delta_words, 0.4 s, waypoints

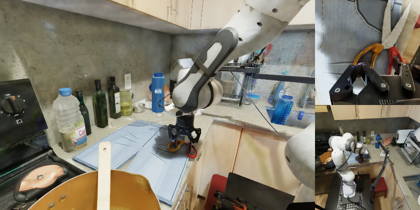R 119 408 578, -1 100 0, 96 1 -28, 61. Camera 432, 0 34 94, 100 -1 0

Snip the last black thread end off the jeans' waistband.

R left 5 away 16 ccw 6 open 1
